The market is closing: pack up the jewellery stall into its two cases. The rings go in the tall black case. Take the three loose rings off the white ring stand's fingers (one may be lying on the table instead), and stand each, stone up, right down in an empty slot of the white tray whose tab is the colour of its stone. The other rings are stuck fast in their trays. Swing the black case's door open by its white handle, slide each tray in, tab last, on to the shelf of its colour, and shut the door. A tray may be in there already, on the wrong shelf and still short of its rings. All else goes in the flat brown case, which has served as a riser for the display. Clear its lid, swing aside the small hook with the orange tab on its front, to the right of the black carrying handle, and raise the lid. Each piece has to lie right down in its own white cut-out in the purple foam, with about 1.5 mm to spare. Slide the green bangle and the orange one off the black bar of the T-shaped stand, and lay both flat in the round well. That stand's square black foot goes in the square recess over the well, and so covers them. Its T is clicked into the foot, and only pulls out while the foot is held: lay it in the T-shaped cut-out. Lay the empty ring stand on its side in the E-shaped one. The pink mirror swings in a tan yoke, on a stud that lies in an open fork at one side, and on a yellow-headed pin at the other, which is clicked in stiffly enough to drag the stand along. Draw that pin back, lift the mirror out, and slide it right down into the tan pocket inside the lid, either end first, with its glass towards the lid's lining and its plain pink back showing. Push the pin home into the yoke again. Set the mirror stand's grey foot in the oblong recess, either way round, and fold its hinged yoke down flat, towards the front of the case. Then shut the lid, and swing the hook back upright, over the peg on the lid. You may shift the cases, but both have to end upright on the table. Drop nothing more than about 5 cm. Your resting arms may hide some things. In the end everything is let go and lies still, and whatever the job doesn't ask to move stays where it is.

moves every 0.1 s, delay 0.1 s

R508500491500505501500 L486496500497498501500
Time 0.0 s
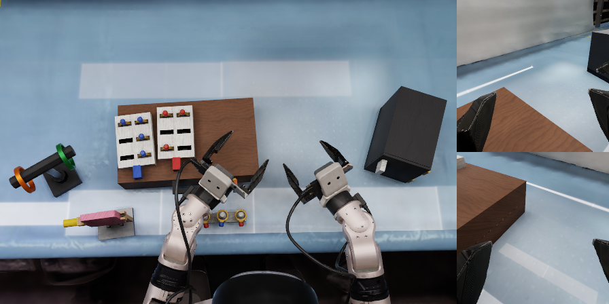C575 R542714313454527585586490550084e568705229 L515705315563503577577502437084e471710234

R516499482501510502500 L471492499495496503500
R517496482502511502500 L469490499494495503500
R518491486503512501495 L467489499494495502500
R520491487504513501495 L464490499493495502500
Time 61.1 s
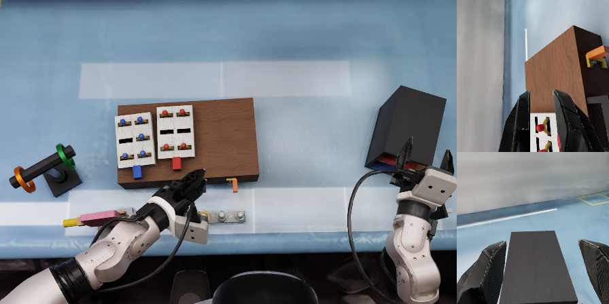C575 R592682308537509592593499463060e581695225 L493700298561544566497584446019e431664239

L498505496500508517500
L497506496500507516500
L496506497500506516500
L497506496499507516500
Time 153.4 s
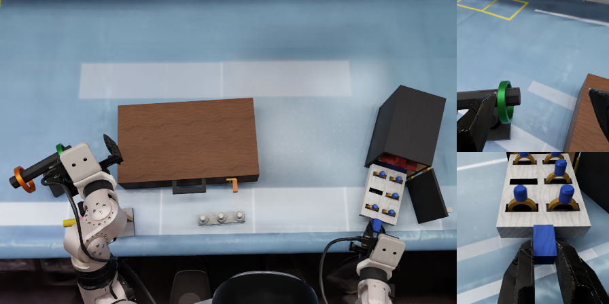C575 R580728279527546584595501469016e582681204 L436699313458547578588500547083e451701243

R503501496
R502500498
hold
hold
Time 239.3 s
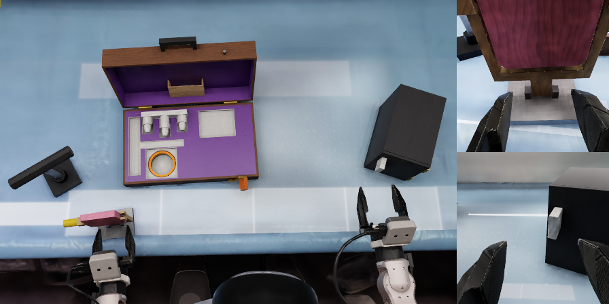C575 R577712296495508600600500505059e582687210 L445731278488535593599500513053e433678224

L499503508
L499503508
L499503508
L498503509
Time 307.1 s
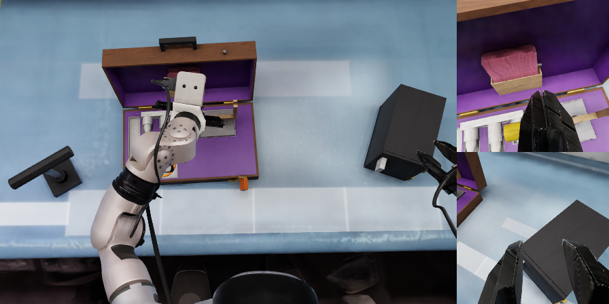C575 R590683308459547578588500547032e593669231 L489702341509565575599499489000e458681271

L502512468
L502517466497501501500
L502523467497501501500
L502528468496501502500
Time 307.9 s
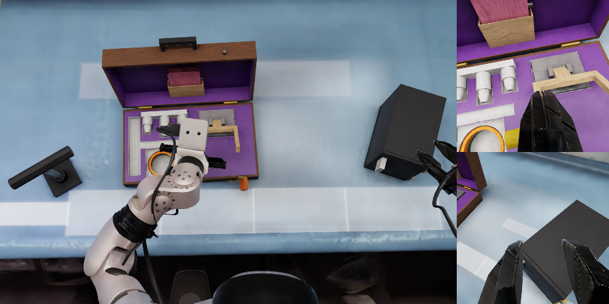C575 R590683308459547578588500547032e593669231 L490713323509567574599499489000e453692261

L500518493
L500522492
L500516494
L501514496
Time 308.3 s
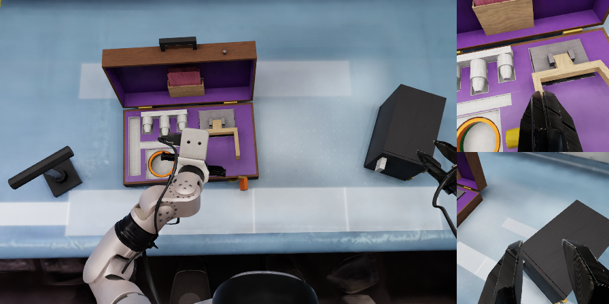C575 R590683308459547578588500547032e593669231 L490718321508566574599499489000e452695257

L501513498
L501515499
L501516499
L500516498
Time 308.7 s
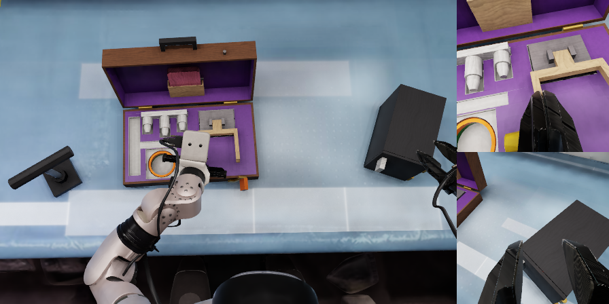C575 R590683308459547578588500547032e593669231 L490721321509565575599499489000e453695256

L500516498
L500515498
L500512497
L500510496
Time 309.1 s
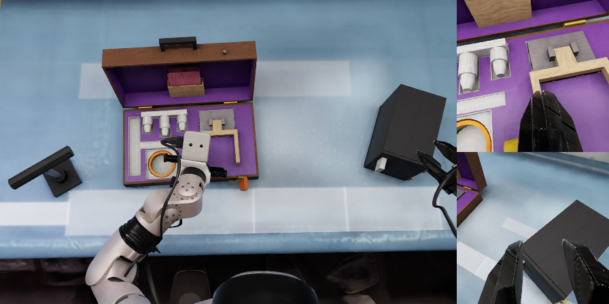C575 R590683308459547578588500547032e593669231 L490724322509565575599499489000e453696256

L500508496
L500508496
L499508496
L500507496
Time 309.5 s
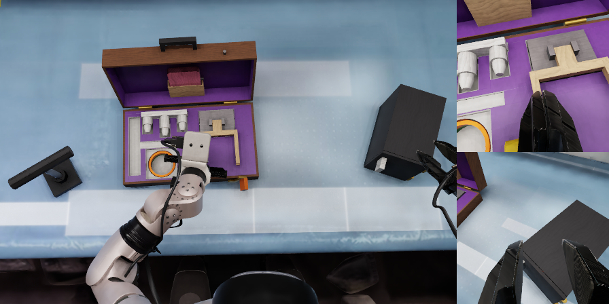C575 R590683308459547578588500547032e593669231 L490724322509565575599499489000e453696256

L500506496
L500505497
L500505497
L500504497
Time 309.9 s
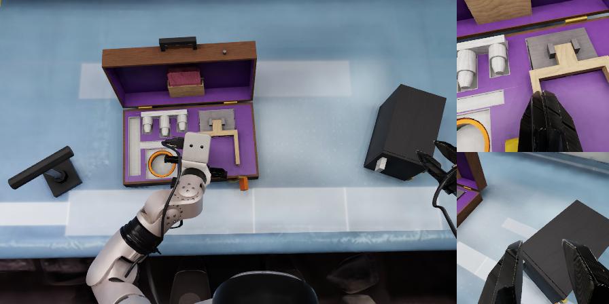C575 R590683308459547578588500547032e593669231 L490724321508565575599500489000e453697256

L500504497
L500504497
L500504497
L500503498
L500503498
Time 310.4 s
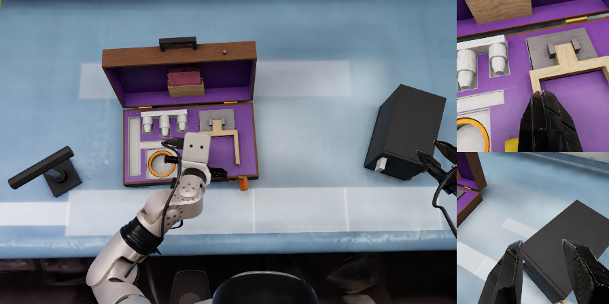C575 R590683308459547578588500547032e593669231 L490724322508565575599499489000e453697255

L500503498
L500503498
L500503498
L499503498
L499503498
L499502499
L499503499
L499503499
L492492489500499501500
L485481480501497501500
L474478479505495500500
L467475489511492499500
L462475496515490499500
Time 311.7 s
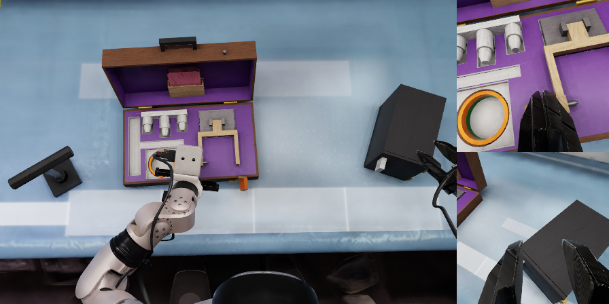C575 R590683308459547578588500547032e593669231 L484724313504567574600503492000e449696250

L474476503514492499500
L473477503514492499514
L468479501514491499509
L458479498515489500506
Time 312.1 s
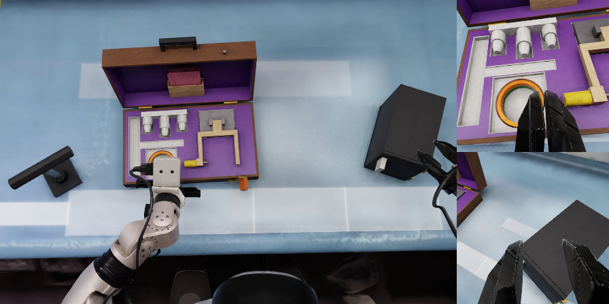C575 R590683308459547578588500547032e593669231 L473721310497560580600503502006e443695241

L472478503514493499500
L471478503515493500513
L467481501515492500513
L457482498516489501508
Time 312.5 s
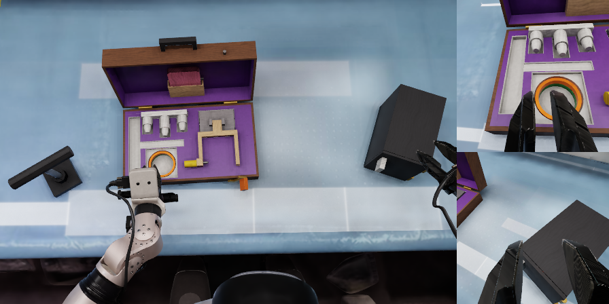C575 R590683308459547578588500547032e593669231 L462720308489553584599502512017e440692231

L471480503514493501500
L469481502514493502510
L466484500514492502509
L457487496513491502518
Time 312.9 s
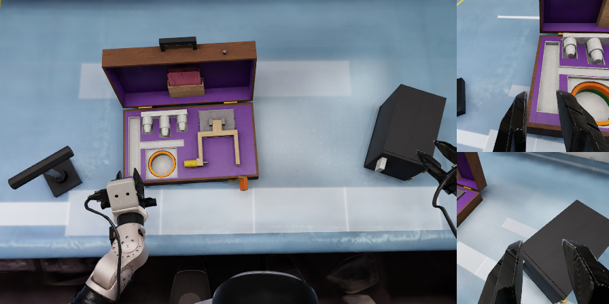C575 R590683308459547578588500547032e593669231 L451719305480544588598501521027e439690223

L456486497513493502513
L455487496512494502508
L469486500510496502500
L469488499508498501500
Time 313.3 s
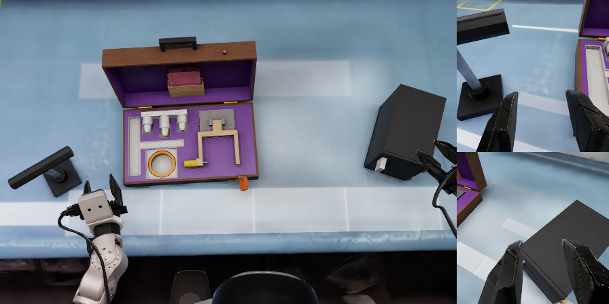C575 R590683308459547578588500547032e593669231 L437720302472537589595500530042e439688217

L467491498506500501500
L462493495505499501500
L467491498505499502500
L473491499505499502500
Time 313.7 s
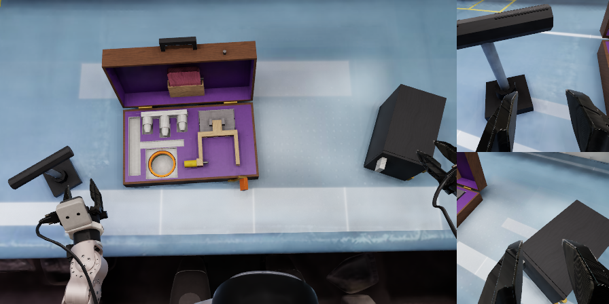C575 R590683308459547578588500547032e593669231 L427721299472534589595500530043e439687215

L477492500504499502500
L480492500504500501500
L483492500504500501500
L485491501504500502500
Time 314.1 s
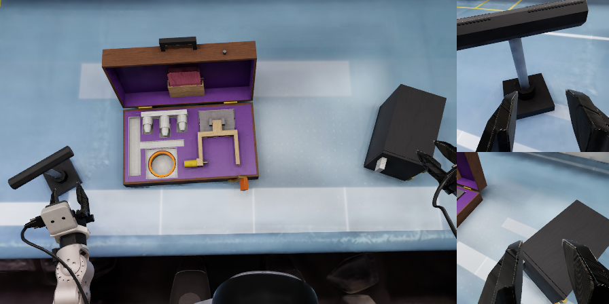C575 R590683308459547578588500547032e593669231 L421722298472534590595499530043e439686214

L486491501504499502500
L487491501503499502500
L487490502504499501500
L488490502504500501500
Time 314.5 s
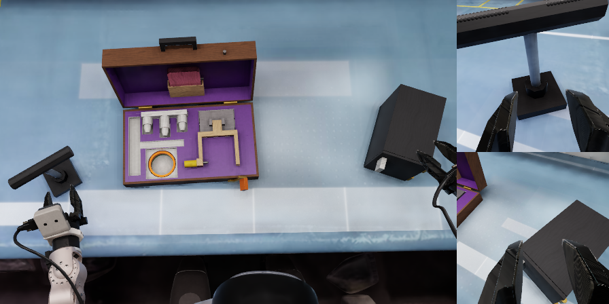C575 R590683308459547578588500547032e593669231 L417723297472534589595499531043e439686214

L490489503504500502500
L493488504504500502500
L495487505504499502500
L496487505504499502500
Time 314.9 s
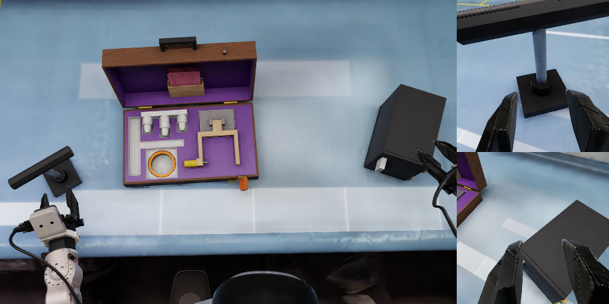C575 R590683308459547578588500547032e593669231 L416723296472535589595499530043e439686214

L496487505504500502500
L497487505504500502500
L497490504504500501500
L498494503
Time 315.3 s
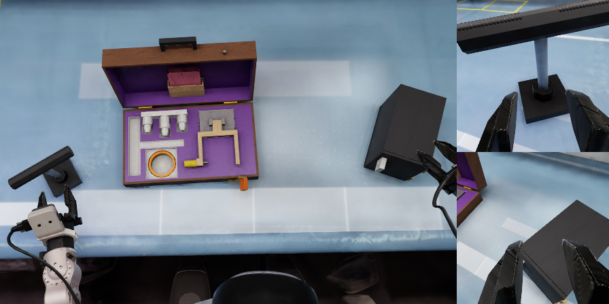C575 R590683308459547578588500547032e593669231 L415721297471532590595500531043e439686214

L499497502
hold
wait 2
L499503508500501500500
L498505515500502499500
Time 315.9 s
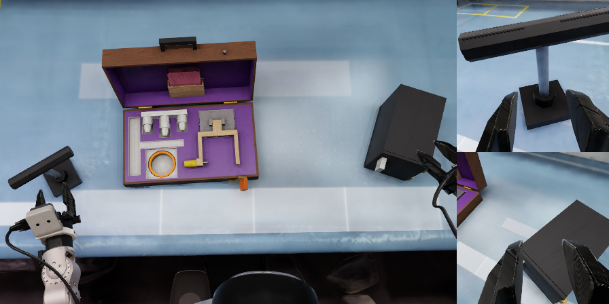C575 R590683308459547578588500547032e593669231 L415720298471530591595499531043e439686215

L499507513
L498510508
L498509508
L498508509
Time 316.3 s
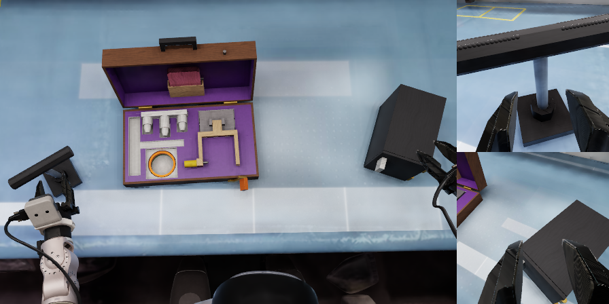C575 R590683308459547578588500547032e593669231 L414721304472529592596498529043e438688220

L498508507
L500508505
L500507505
L500507506
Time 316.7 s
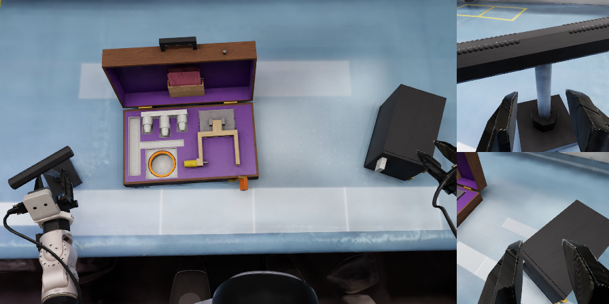C575 R590683308459547578588500547032e593669231 L413722306472530591595498530043e438689223

L500507507
L501507505
L502506502499501500460
L502504500499502500460
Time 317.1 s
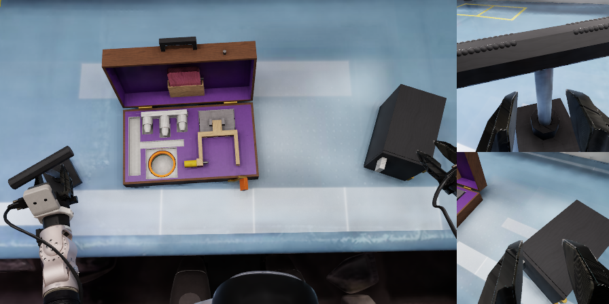C575 R590683308459547578588500547032e593669231 L412723308472530591595498530036e439690225

L502503500499502500471
L502502500499501500488
L502502500499500500489
L502502500499500500489
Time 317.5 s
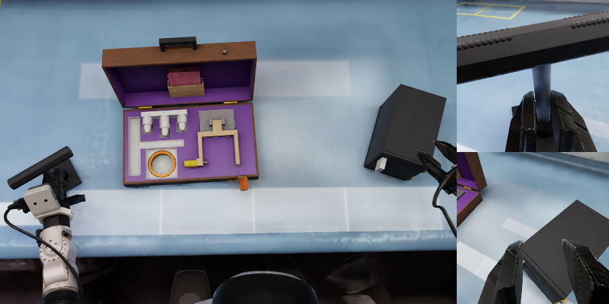C575 R590683308459547578588500547032e593669231 L412723308473530592596497529013e439691225

L503501501
L502501500
hold
hold
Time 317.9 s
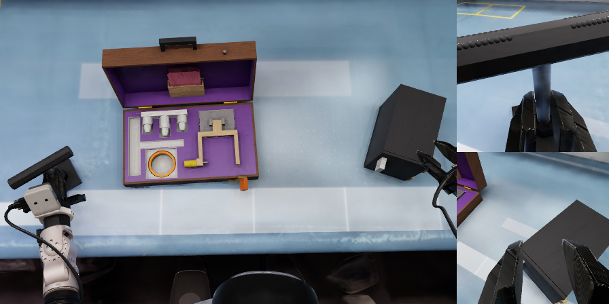C575 R590683308459547578588500547032e593669231 L412723308473530591596498529013e439690225

hold
L501490500
L500479500
L511473495501504500490
L521469493504507500490
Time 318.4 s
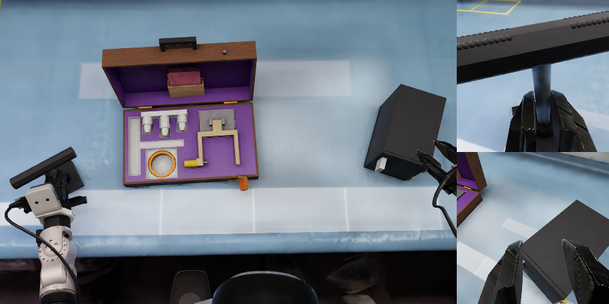C575 R590683308459547578588500547032e593669231 L414722306475536590596499527013e437687222

L531468493506511501490
L534468495507512501490
L536470496507512501490
L537472496507512501490
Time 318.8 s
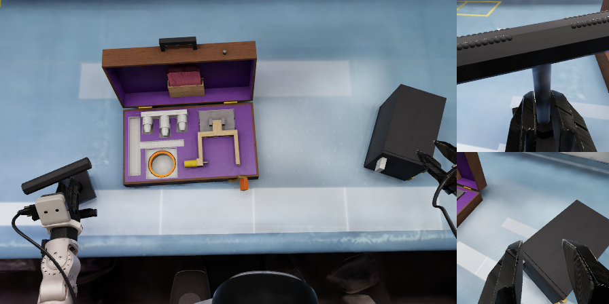C575 R590683308459547578588500547032e593669231 L424718301487537592599499514013e436682216

L537474496507512500490
L537475496507513501490
L538476496506513501490
L539478495506513501490
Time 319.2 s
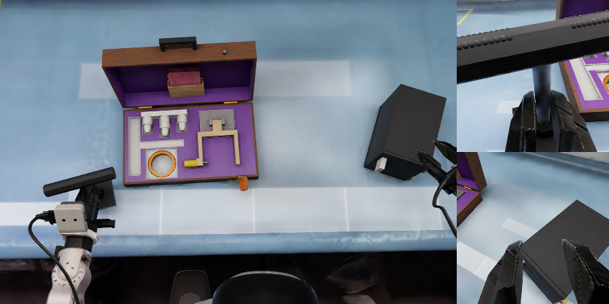C575 R590683308459547578588500547032e593669231 L437714297501536593600498500013e436678212

L539480495506514501490
L539481495506514501490
L540483495505514500490
L541484494505514500490
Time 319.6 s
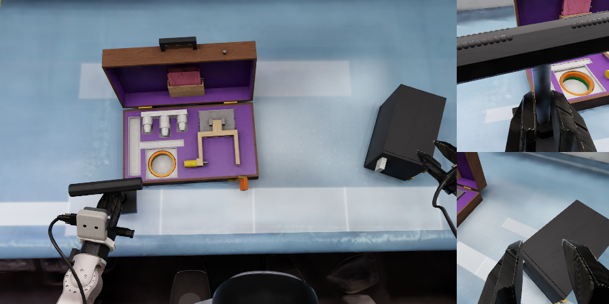C575 R590683308459547578588500547032e593669231 L451710294516534592599499483013e436675210

L542487493504514499490
L542489492503514500490
L543491493503514499490
L542492493503513499490
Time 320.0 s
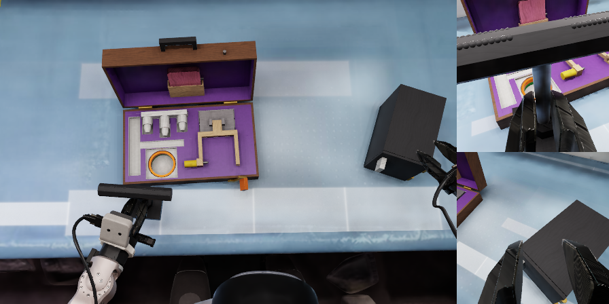C575 R590683308459547578588500547032e593669231 L465708291533533588594500466013e435674210

L542493494503513499490
L543495493502514499490
L544496493502514499490
L544497492501514498490
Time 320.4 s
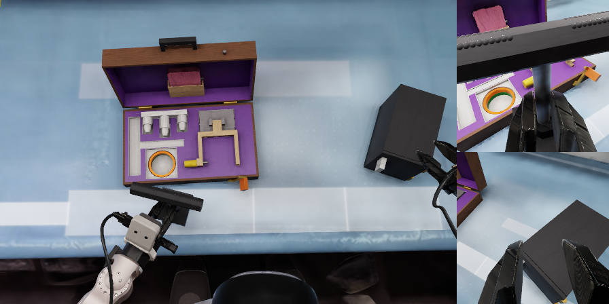C575 R590683308459547578588500547032e593669231 L480707289547533582587501450013e435676214

L543499492501514498490
L542500493501514498490
L543501493501513498490
L544502492500514498490
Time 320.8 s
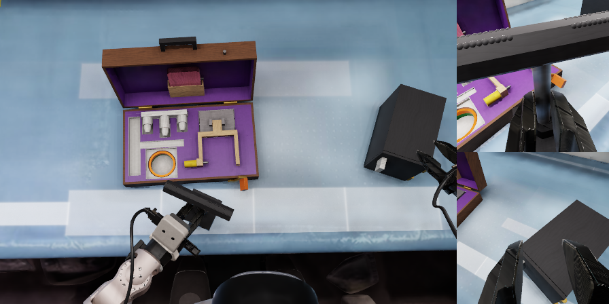C575 R590683308459547578588500547032e593669231 L494708288560532573577501436013e435682220

L545503492500514498490e508522525
L544504492499514498490e510522527
L544505493499514498490
L543507493499514498490
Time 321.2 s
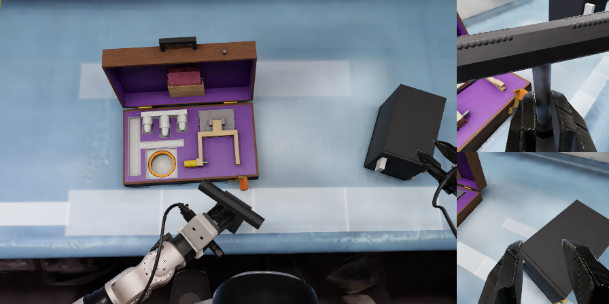C575 R590683308459547578588500547032e593669231 L509709286572532562565502424013e438690229

L543507494500515499490
L543507495500515498490
L543508496500514498490
L543508496500514498490
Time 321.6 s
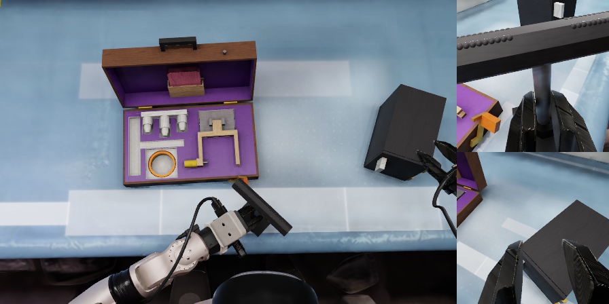C575 R590683308459547578588500547032e593669231 L523713285581533548551501414013e445697238

L529504497500510498490
L525503498501509498490
L525500499501508497490
L529499501502508497490
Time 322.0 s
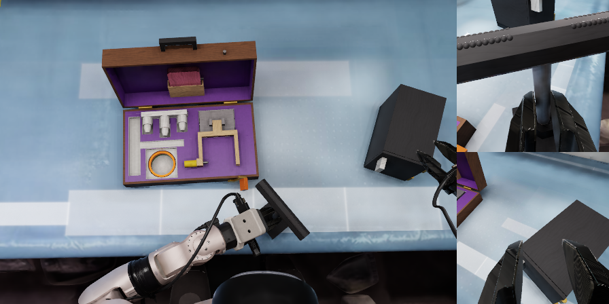C575 R590683308459547578588500547032e593669231 L532718284585536538540500408013e451700244

L521495500502506496490
L517496500502505496490
L516494500502505496490
L518493501502505495490
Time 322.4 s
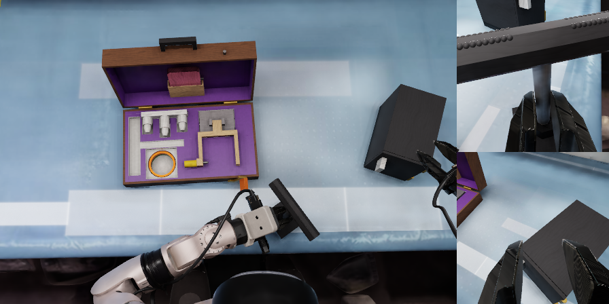C575 R590683308459547578588500547032e593669231 L537721284587537532534500406013e455702248

L517492501503505495490
L516492501503504495490
L515491501503504496490
L515490500502504496490
